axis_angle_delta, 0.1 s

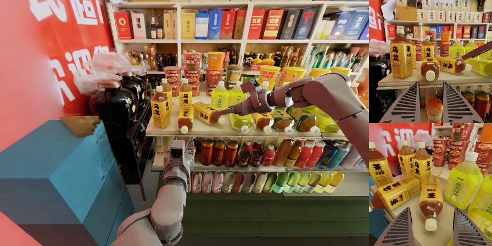R 570 -162 101, 66 51 -55, 61 -79 0, 100. L 400 37 52, 99 -9 -11, -9 -100 0, 55. Base. Camera -98 28 446, 85 1 -53, 1 -100 0

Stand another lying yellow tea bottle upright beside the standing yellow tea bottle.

right position: 0.0 0.0 0.0; rotation: 0.20 0.98 0.01 0.1; gripper: 10.1
left position: 0.6 0.0 -0.5; rotation: 0.49 0.50 0.71 0.5; gripper: 5.6
base: 0.0 0.0 0.0
